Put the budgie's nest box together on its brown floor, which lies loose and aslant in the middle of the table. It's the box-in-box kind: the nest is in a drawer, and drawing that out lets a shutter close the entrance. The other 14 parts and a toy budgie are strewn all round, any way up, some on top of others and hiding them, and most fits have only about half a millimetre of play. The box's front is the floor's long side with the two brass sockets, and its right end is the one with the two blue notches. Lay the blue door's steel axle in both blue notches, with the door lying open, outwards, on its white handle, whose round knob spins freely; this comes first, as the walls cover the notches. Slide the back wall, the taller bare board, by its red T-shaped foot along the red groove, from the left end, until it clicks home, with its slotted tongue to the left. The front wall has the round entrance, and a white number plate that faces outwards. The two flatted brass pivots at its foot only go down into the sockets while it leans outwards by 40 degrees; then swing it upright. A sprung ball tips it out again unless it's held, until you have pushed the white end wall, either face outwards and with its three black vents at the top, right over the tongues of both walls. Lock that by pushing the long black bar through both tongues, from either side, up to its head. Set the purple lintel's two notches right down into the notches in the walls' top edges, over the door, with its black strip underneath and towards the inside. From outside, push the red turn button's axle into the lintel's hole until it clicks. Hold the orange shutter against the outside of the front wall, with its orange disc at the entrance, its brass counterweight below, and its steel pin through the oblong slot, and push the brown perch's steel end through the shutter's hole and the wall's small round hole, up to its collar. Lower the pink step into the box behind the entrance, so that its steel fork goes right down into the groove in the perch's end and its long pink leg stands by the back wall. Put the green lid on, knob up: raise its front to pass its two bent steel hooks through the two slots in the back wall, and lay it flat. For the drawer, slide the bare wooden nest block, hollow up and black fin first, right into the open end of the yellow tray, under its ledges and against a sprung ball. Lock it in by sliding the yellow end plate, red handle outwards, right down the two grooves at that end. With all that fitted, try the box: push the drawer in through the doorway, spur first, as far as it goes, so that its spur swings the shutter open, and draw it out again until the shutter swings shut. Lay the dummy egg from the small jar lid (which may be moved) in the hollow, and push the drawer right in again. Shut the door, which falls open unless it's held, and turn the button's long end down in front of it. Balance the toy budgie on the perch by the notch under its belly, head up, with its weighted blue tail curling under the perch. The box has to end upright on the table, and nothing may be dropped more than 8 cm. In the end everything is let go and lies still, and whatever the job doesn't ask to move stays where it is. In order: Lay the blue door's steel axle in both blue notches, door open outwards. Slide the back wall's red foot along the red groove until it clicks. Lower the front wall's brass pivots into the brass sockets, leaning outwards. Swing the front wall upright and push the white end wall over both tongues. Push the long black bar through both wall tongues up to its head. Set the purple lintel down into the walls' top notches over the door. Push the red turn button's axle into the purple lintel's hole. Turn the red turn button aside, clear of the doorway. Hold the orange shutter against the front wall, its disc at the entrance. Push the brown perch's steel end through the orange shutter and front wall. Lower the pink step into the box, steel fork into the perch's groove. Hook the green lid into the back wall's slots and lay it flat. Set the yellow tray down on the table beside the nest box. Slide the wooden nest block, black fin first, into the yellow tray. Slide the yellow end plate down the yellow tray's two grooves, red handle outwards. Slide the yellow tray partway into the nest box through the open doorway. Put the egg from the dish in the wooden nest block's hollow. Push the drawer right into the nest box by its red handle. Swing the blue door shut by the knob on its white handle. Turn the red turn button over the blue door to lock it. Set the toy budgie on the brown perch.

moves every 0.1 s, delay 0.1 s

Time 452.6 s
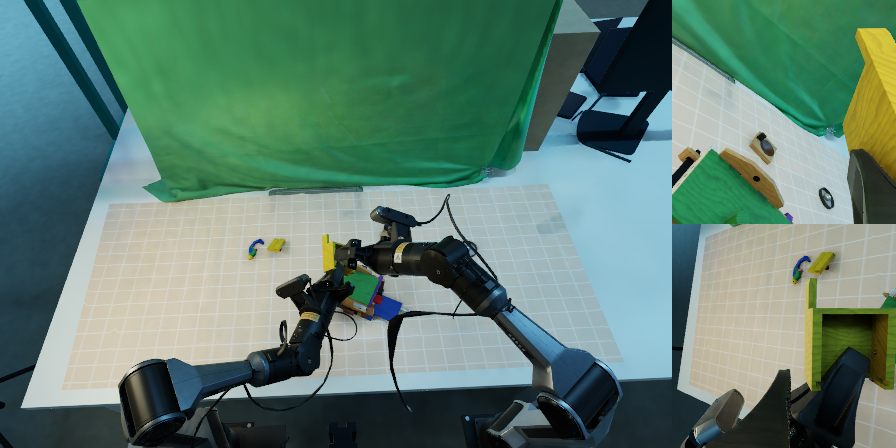C556 R508685352439568539578561516080 L500700355531517594567426492003

L502492490503502496497
L501492491503502496497
L501492493503502497497
L500492495504501498497
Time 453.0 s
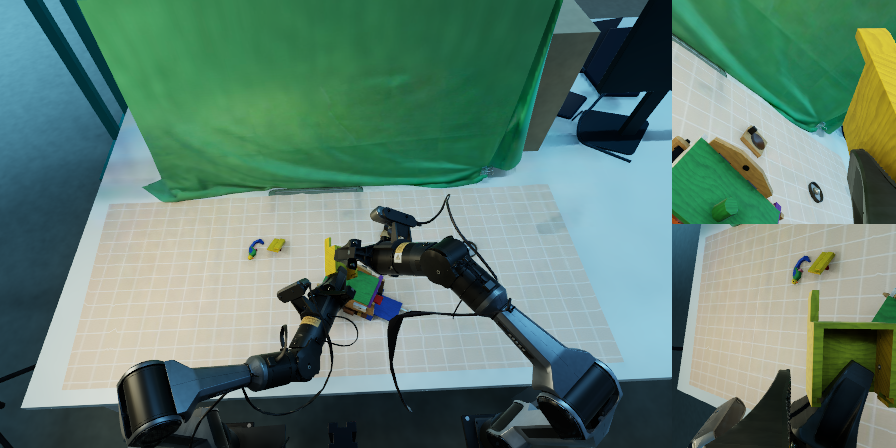C556 R508685352439568539578561516080 L501700353533516593564424490003

L499493497504501499497
L499494498503500500497
L499494498
L499494498
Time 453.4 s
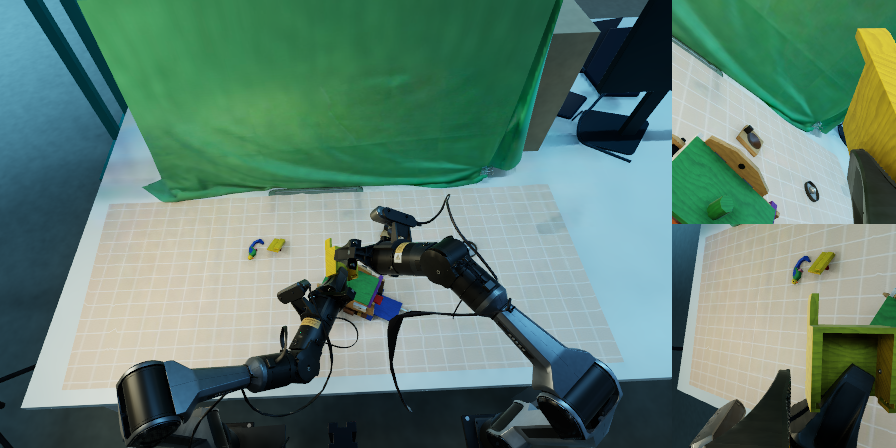C556 R508685352439568539578561516080 L501699352534515593563423489003

L498495499
L498497499
hold
hold
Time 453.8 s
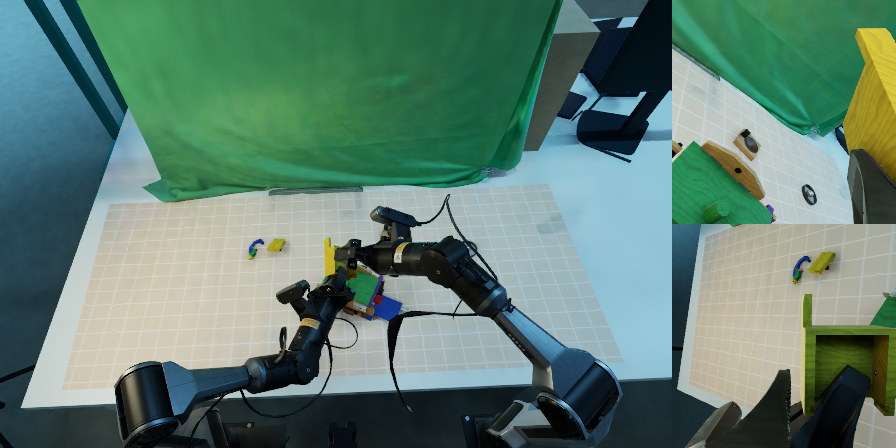C556 R508685352439568539578561516080 L501698352534513593563423488003

hold
hold
R495505502499500501500
R490510504498501501500
R487513506
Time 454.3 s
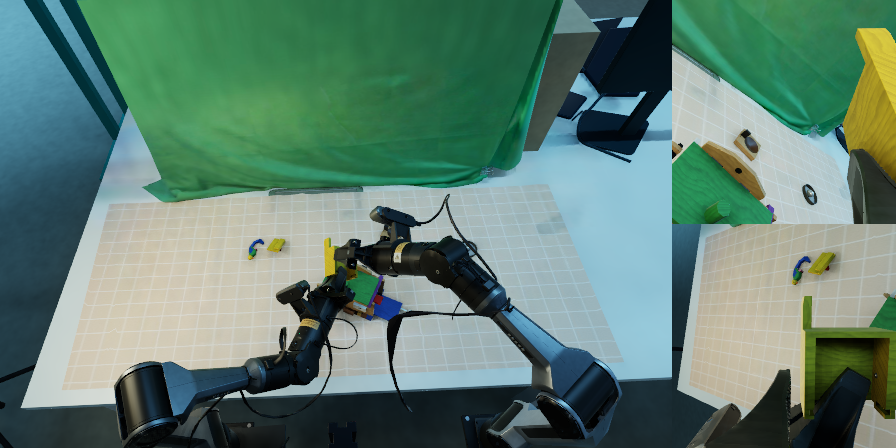C556 R507685352439568540578561516080 L501698352534513593563424488003

R488514506
R492510504
R494508504
R494508503
